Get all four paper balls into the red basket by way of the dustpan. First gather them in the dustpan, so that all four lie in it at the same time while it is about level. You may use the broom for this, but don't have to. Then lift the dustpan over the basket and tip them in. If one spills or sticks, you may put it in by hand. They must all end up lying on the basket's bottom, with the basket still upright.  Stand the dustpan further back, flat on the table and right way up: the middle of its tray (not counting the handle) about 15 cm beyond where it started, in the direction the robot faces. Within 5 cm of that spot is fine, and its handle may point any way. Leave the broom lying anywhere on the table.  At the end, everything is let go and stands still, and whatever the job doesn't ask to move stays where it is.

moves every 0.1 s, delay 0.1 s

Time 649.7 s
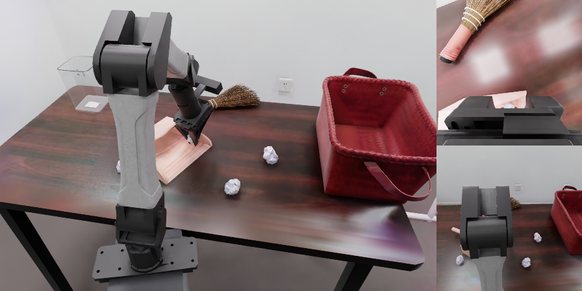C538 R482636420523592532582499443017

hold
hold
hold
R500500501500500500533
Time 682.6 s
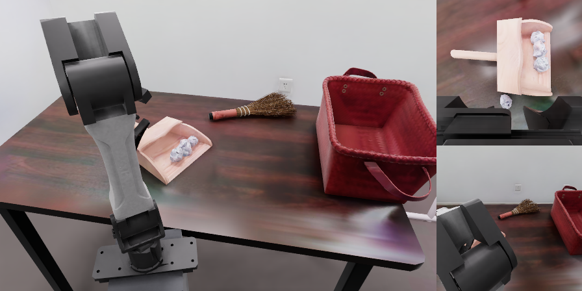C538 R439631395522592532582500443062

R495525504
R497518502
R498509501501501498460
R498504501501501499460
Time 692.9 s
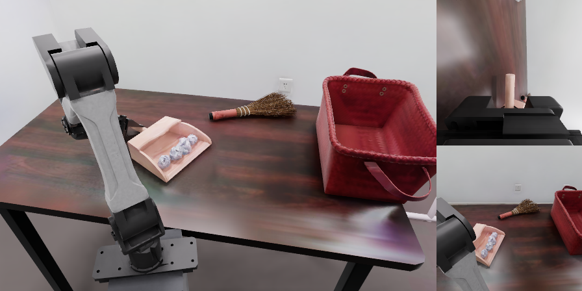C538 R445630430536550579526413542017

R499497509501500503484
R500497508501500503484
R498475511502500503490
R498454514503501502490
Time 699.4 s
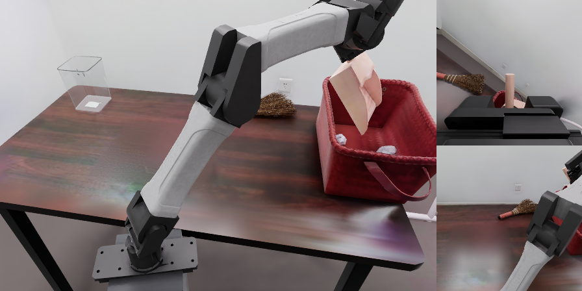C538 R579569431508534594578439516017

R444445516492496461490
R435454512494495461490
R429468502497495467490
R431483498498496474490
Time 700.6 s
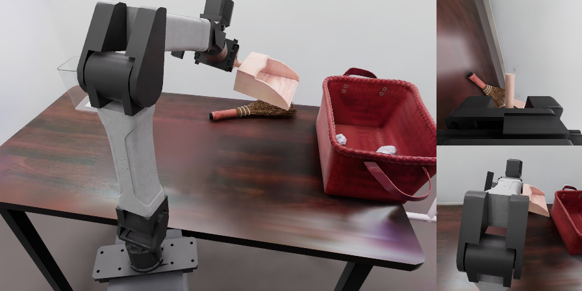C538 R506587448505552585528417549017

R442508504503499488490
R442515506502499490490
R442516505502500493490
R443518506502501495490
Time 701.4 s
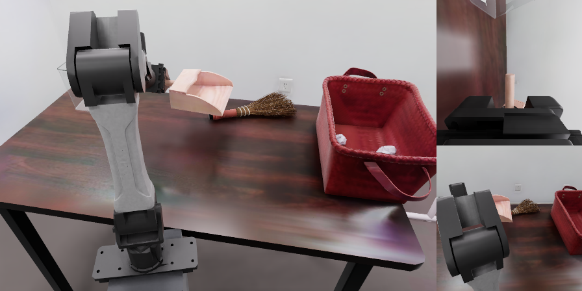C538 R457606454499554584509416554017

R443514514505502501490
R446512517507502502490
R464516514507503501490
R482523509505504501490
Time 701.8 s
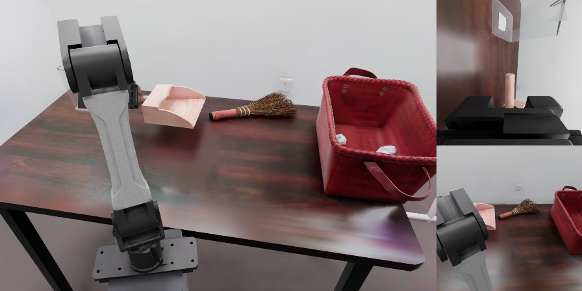C538 R437620456495555583506417555017

R498524507504505500490
R505524506504505500490
R505516504503504500490
R504510504503503500490
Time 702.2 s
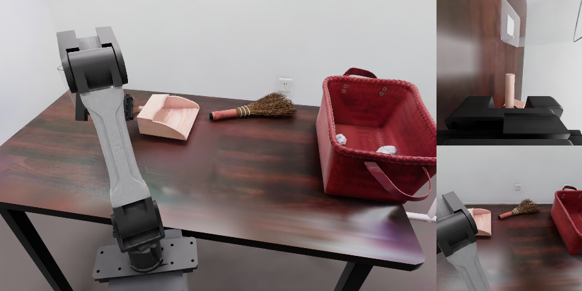C538 R435630458497552585507415553017

R503505503
R503504501
R503504500
R503504500
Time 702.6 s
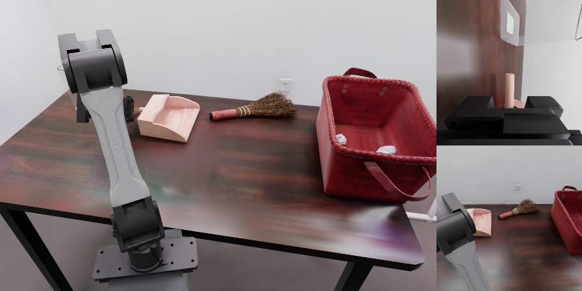C538 R435630458498551586508414551017

R503504500
R503504500
R503504500
R503503500
R502503499
R502503499
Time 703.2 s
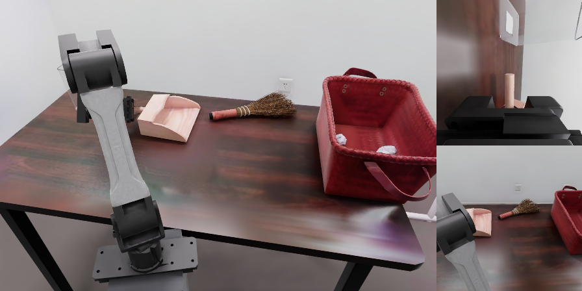C538 R435630458498550586508414550017

R502503499
R502503499
R502503499
R502503499499500500529
R502503499499500500529
R502503499499500500526
R501500500500500500505
R501497501
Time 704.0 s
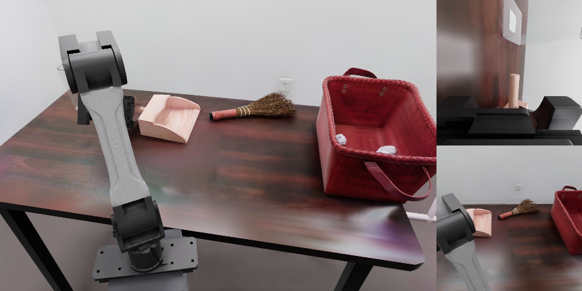C538 R436632458499552586507415551045

R500496501
R500496501
R500497501
R500481492502500502513
R500465483503500502513
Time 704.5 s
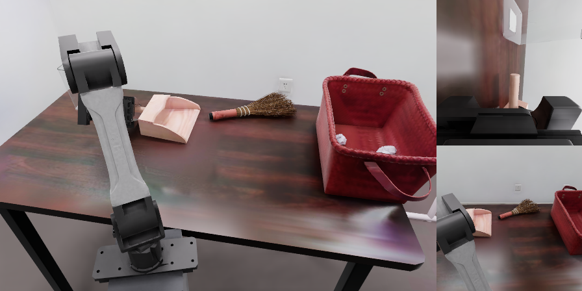C538 R436632457499552585507415552052

R500447474504500503515
R496433471505500504509
R491417480509500506505
R491410488511500508500
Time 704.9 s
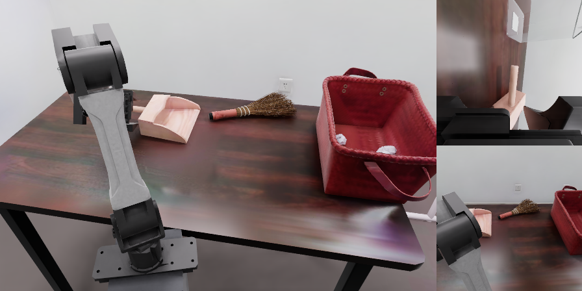C538 R437621448500554584505416554068

R493427493510500507500
R493440498509500507500
R494468499505500504500
R495489497502500503500
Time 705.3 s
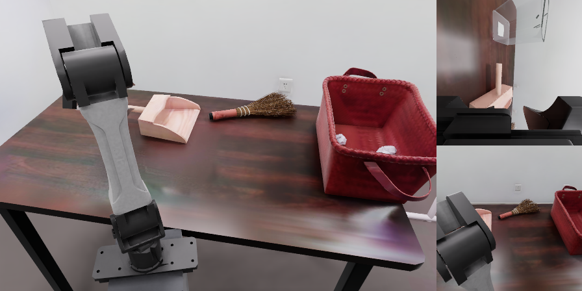C538 R437610445500553585506415552068

R495490499502500503500
R495489499502500503500
R495489499502500503500
R495489499502499503500
R495489499502499503500
R495489499502499503500
R495489499502499503500
R495489499502499503500
R495489499502499503500
R495489500502499503500
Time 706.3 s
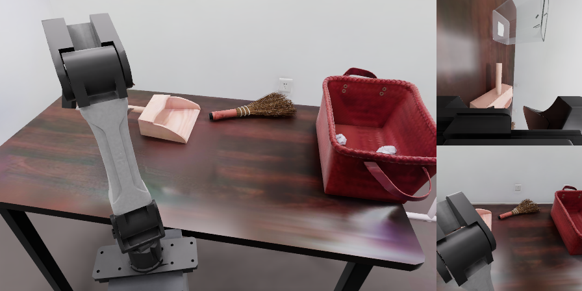C538 R437610444501553585507415553068

R496489500502499503500
R497489501502499502500
R497488501503499502500
R497488501503499502500
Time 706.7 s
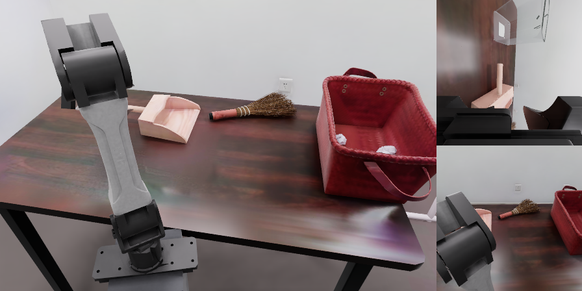C538 R437610444500553585507415553068

R497488501503499502500
R497488501503499502500
R497488501503499502500
R497488501503499502500
R497490501502499502500
R498493501
R498497502
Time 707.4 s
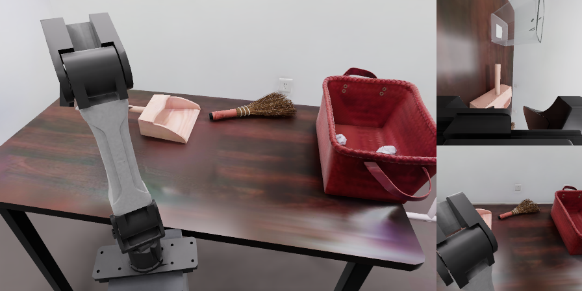C538 R436608444500552586507415551068

R498498502
R498498502
R498498502
R498498502
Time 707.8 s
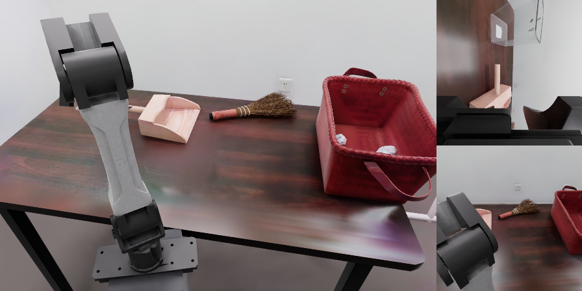C538 R436608444499552586507415551068

done
